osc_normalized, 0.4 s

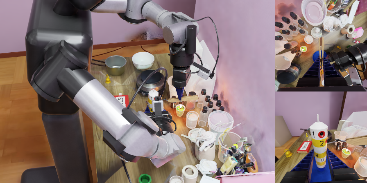R 308 -18 128, -2 99 -14, 100 2 0, 40. L 413 -54 201, 7 -23 -97, -48 -86 17, 11. Camera 104 -983 1110, 11 73 -67, 99 -14 0

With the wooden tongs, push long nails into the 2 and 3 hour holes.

[0.000, 0.000, 0.000, 0.000, 0.000, 0.000, 1.00, -0.050, -0.033, 0.004, -0.035, 0.028, 0.018, 1.00]
